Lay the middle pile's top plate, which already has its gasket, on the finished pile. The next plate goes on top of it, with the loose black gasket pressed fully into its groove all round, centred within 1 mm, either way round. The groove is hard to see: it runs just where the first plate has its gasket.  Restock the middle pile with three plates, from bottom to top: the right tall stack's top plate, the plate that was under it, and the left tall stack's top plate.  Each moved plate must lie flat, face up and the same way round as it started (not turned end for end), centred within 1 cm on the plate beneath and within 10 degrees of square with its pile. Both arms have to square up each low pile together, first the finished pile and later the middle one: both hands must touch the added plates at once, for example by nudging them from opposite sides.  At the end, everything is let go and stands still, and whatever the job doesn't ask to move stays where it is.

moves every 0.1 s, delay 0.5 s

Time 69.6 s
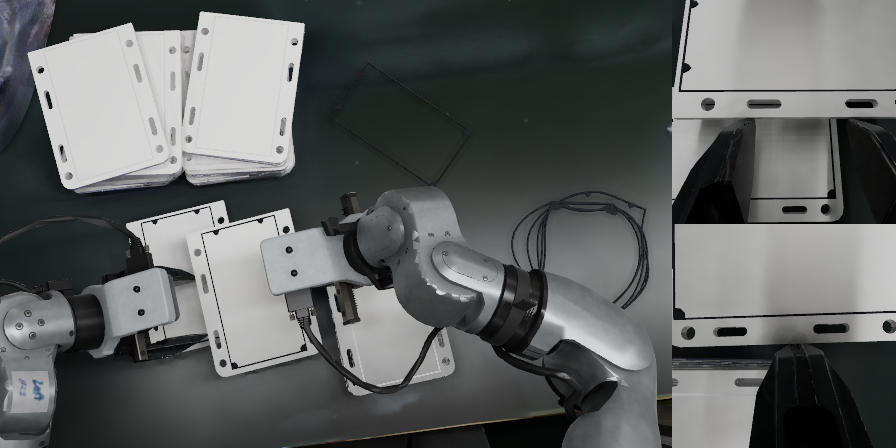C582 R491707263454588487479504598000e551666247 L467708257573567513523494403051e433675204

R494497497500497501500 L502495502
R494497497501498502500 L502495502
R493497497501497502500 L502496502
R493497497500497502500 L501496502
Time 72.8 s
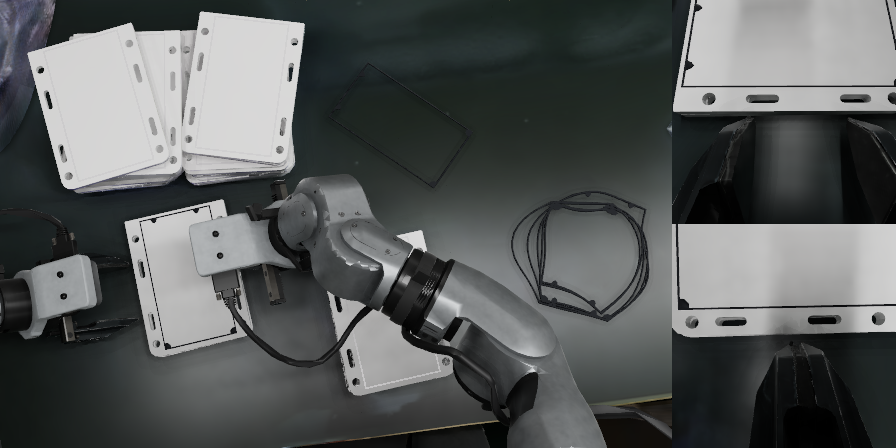C582 R474717268454588488479502598000e533667248 L448718261574566513521495402051e431669215

L496497503
L496497503
L496498502
L497498502
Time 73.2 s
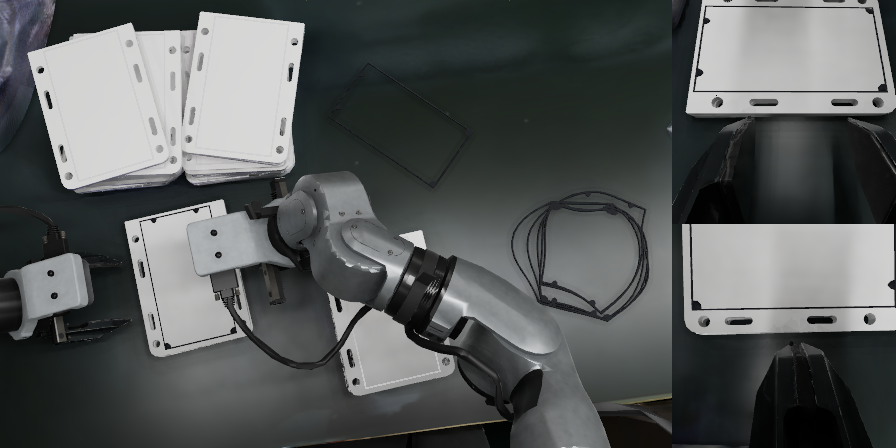C582 R475714268455588488479502598000e533666249 L447714261574567512521494402051e428666213

L497499501
hold
hold
hold
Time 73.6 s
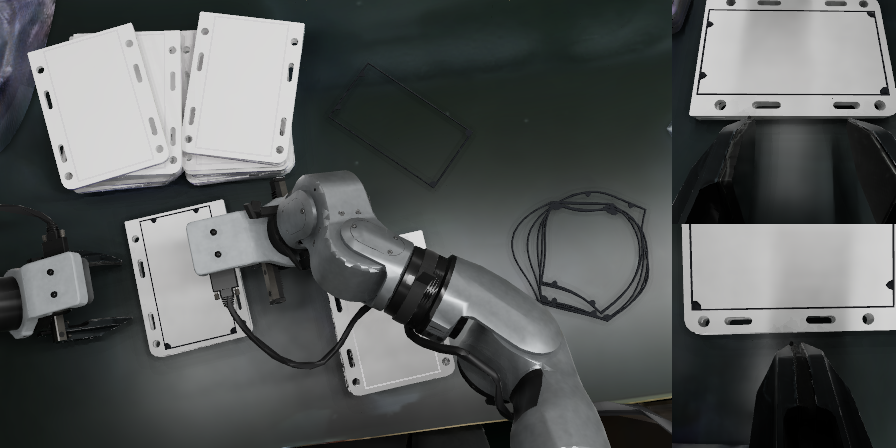C582 R475713268455588488479502598000e533665249 L447714261574566513522495403051e428666213

hold
R503493503500504500514 L507499498
R505486506500508500506 L514498497500501498500
R515474519500517502505 L534494493501502496500
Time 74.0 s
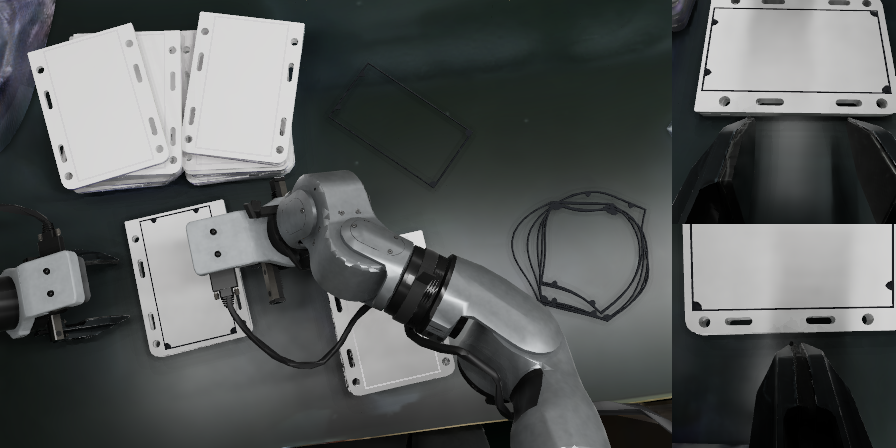C582 R475713268455588488479502598000e533665249 L447713262574566514523495403051e428666213

R523466530501524504500 L549491491501501495500
R533471542501529505508 L563489487501502495500
R538479549501531505507 L568487488502501495500
R541497553501532505510 L570488486502502495500
R545511554500533504507 L570489483501502494500
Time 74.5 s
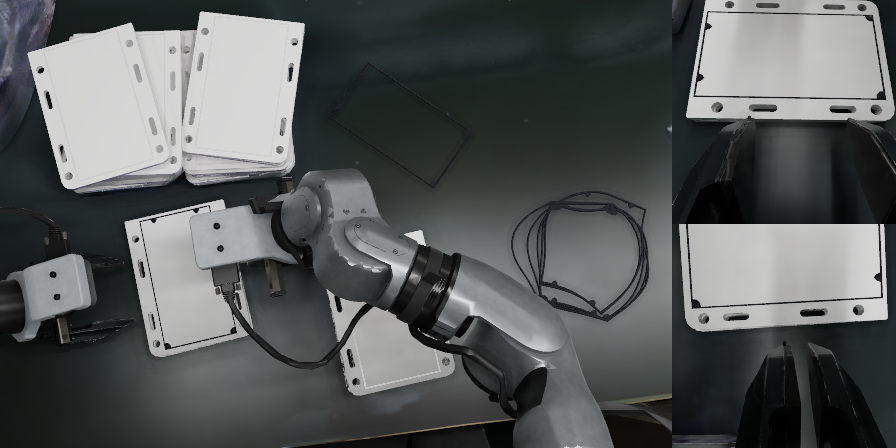C582 R476710270454589491485502599007e535665249 L449713261574566514523495403051e427666211

R540528547500531504505 L567490483500502494500
R536539541501529503500 L563491483500502495500
R524536526501521502500 L548494486501502497500
R516529517501515501500 L533497489501502498500
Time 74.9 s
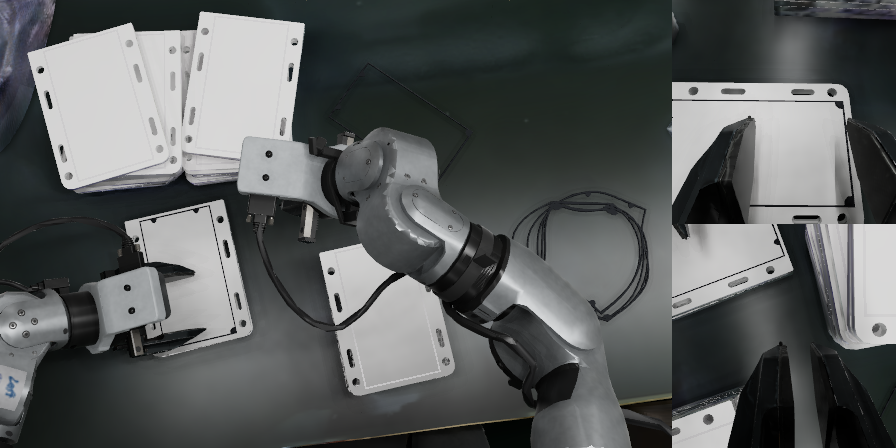C582 R486702285450586508518501598013e540663251 L469710258578561515522496403051e427666207

R509516508501507500500 L516500493
R504508503 L509499496
R502502501 L505499497
R501502500 L504500497
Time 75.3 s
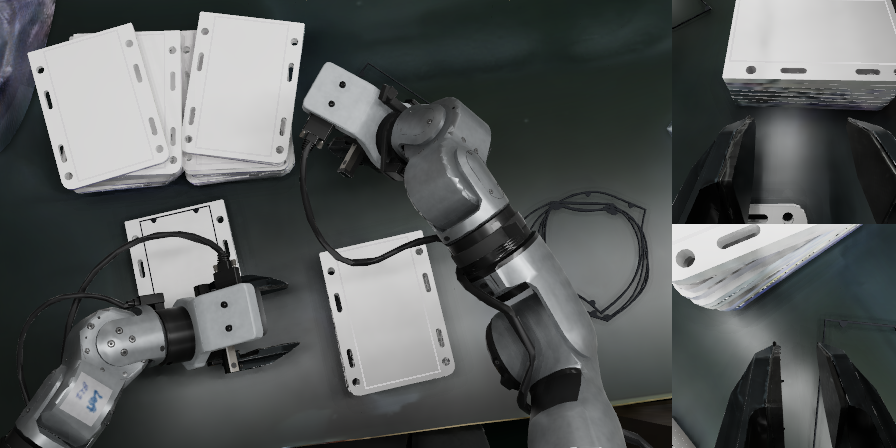C582 R498711302453584526552503585019e540664250 L492706255582555515521495402051e430670207

L504499498
L504499498
L504499498
L502499499
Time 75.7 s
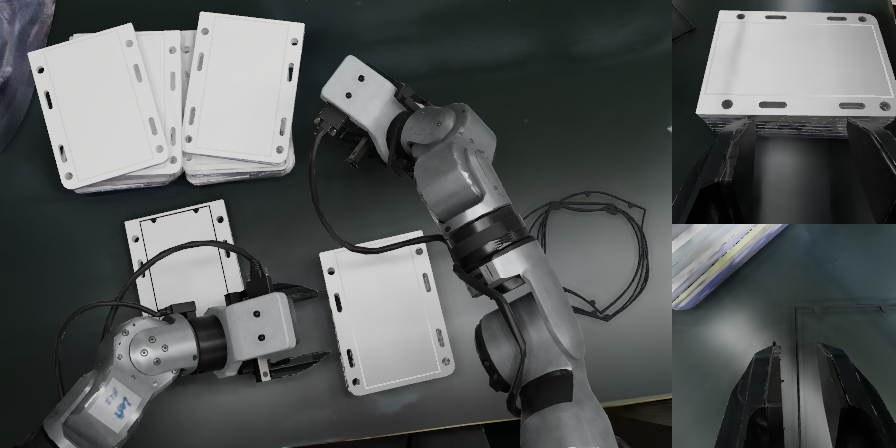C582 R500716305454584530559503580019e538665250 L497705253583554515521494402051e432673209

hold
hold
hold
hold
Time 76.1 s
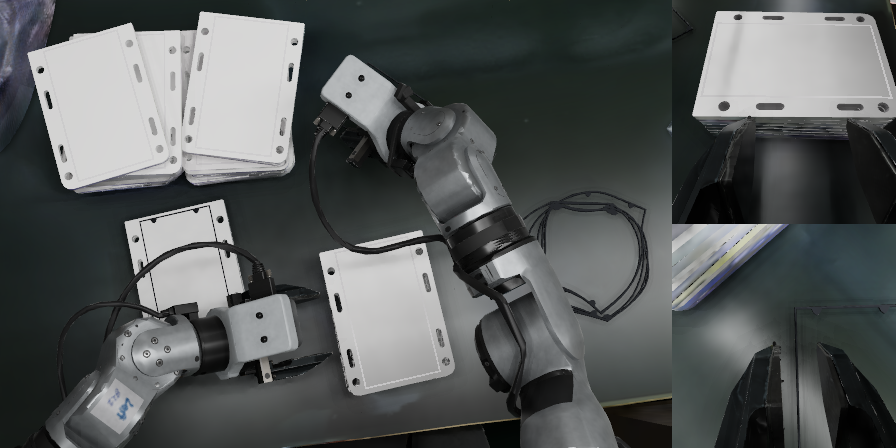C582 R500716305454584531559503580019e538665250 L498705253583554514520495402051e432673209

R499503501500501500500
R498506502
R499508502500502500493
R499507503501501501493
R499505502501500501495
R499505502
R499504502
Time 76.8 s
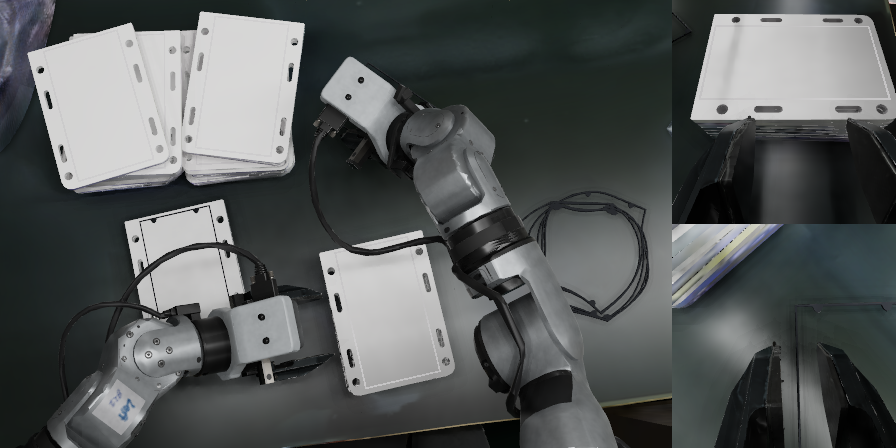C582 R501717305455584531560503580019e538665250 L498705252583554514520495402051e432673209

R499505500
R500504499
R501504498
R501505497
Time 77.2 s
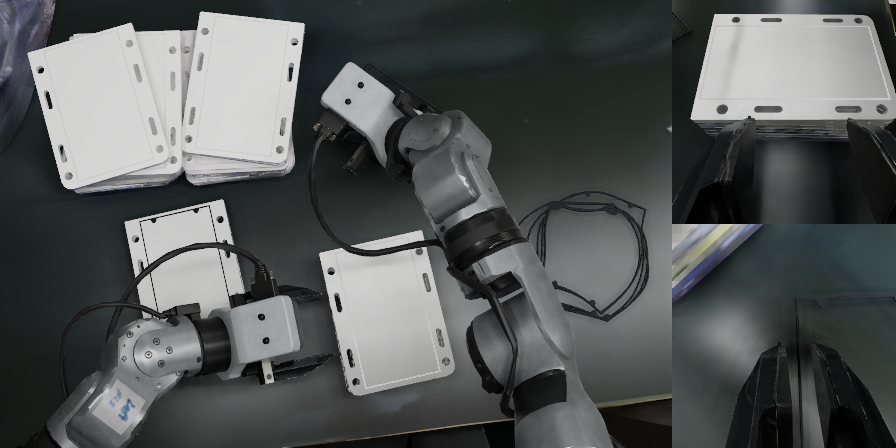C582 R500720305455584531560502580013e536665250 L498705252583554514520495402051e432673209

R502504497
R502504496
R502504496
R502504497
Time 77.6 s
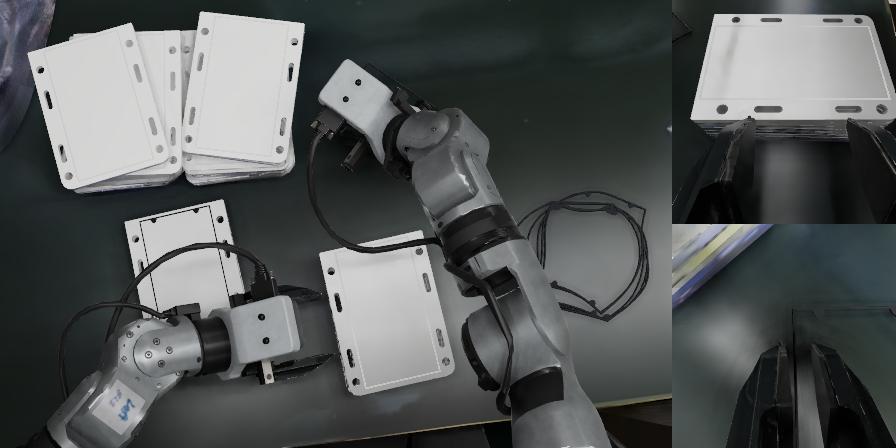C582 R500720306454583532560502580013e535664250 L498705252583554514520495402051e432673209

R502504497
R502504497
R502504497
R501503498
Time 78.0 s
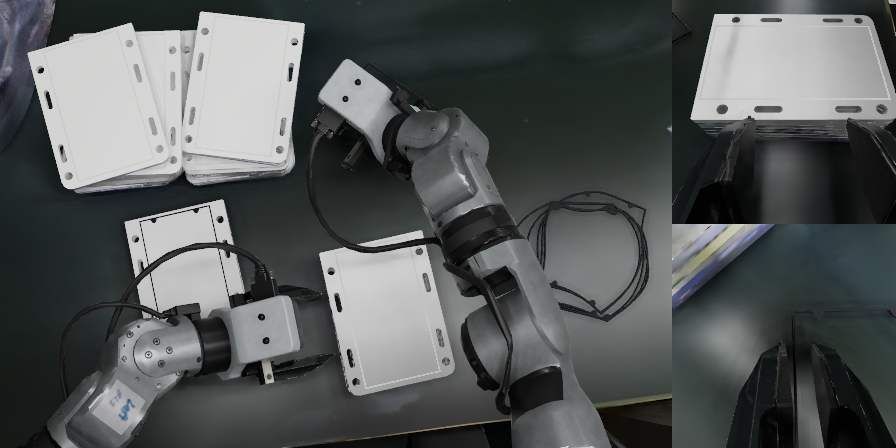C582 R500720307454583533560501580013e535664250 L498705252583554514520495402051e432673209

R501503497498501500488
R502504497498501499488
R502503499
R503503499
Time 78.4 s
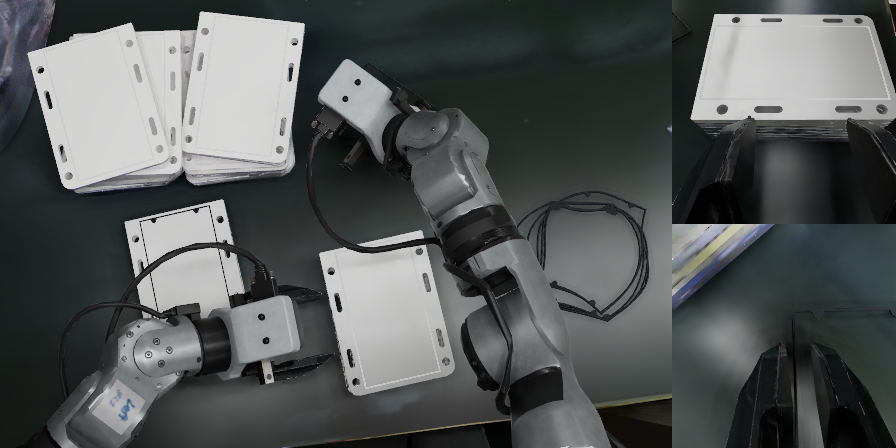C582 R500720307454583533560501580013e535664250 L498705252583554514520495402051e432673209

R503503499
R503503499
R503501499
R503498498
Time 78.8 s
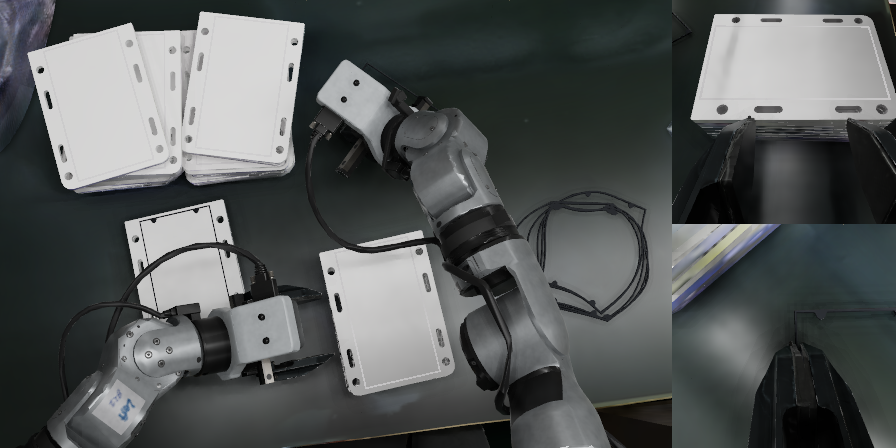C582 R499720306454583532559502581001e535663250 L498705252583554514520495402051e432673209

R502494498
R503490499
R501487501
R498484503
R497487504
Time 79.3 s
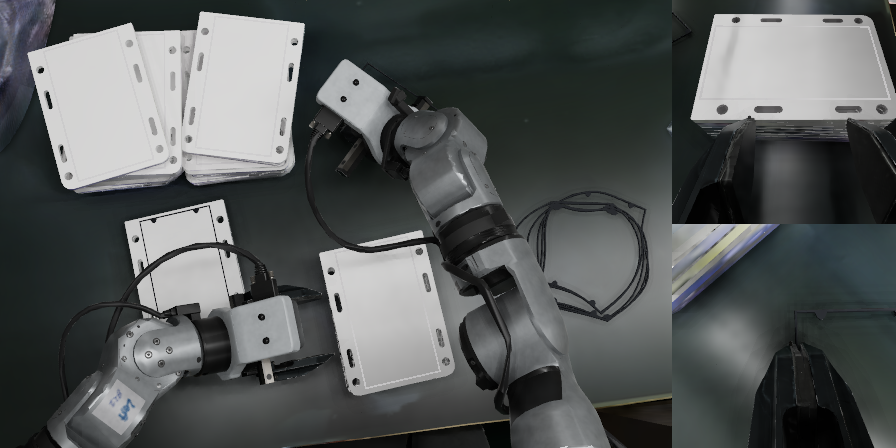C582 R499720306454583532560502580001e535664250 L498705252583554514520495402051e432673209

R498491504
R498494504
R499494504
R498494504
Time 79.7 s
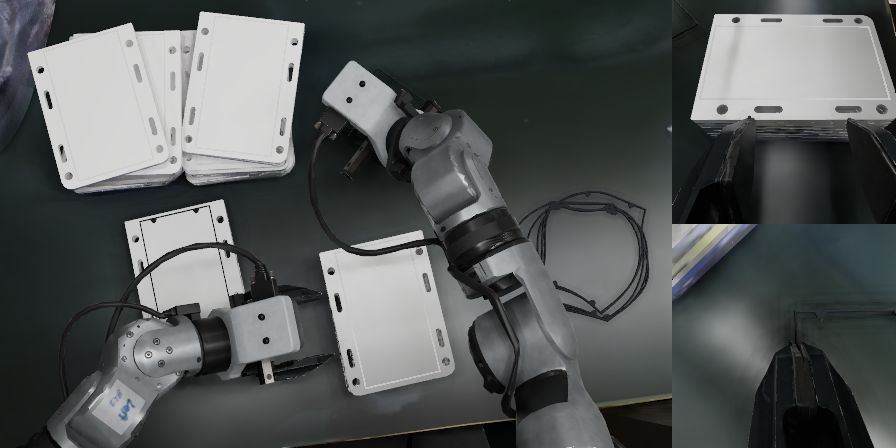C582 R501719305457585531562503579001e537665250 L498705252583554514520495402051e432673209

R498494504
R499494504
R498495503
R498496502
R499498501
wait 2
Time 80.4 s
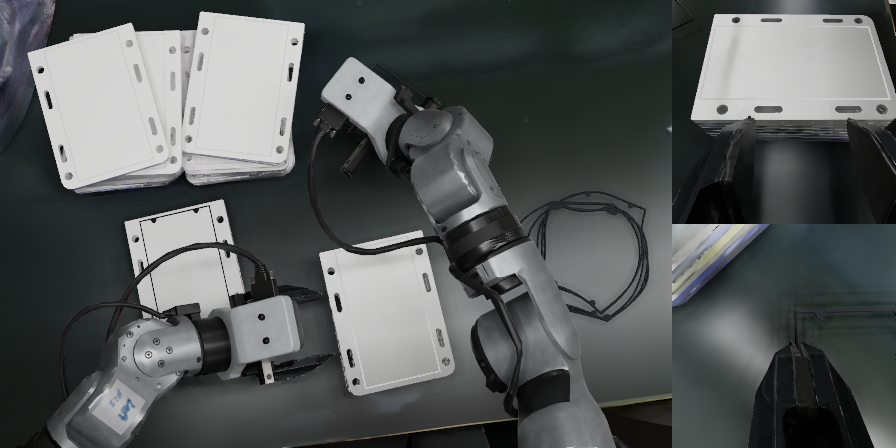C582 R501718305457585531561503579001e537665250 L498705252583554514520495402051e432673209

hold
R501497498500495500500
R501494496500490500500
R503487489500478500500
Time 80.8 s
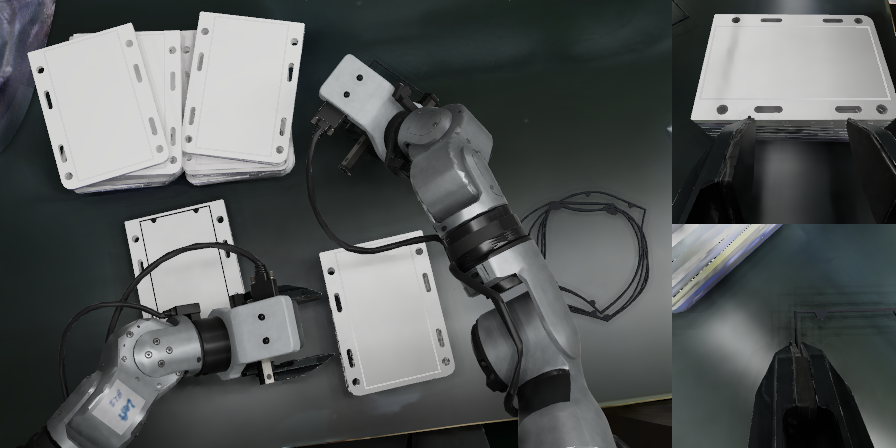C582 R500716306456584532561502579001e537664250 L498705252583554514520495402051e432673209

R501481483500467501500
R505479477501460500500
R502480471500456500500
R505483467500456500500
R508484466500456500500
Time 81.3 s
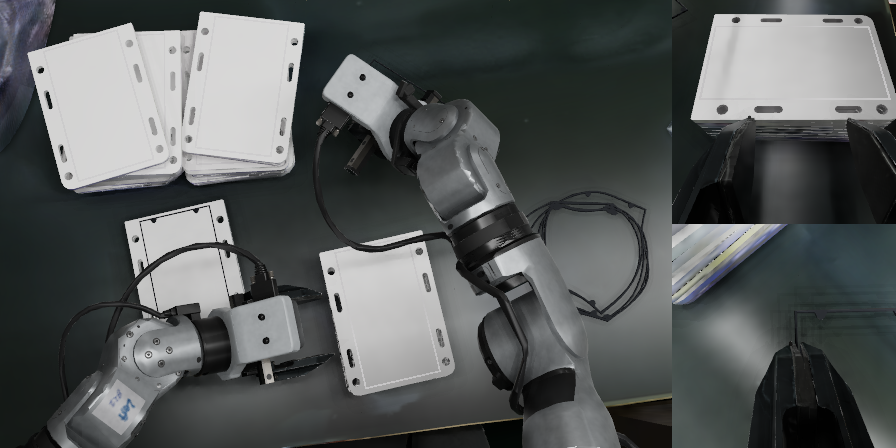C582 R501715305453584528554503584001e539664250 L498705252583554514520495402051e432673209

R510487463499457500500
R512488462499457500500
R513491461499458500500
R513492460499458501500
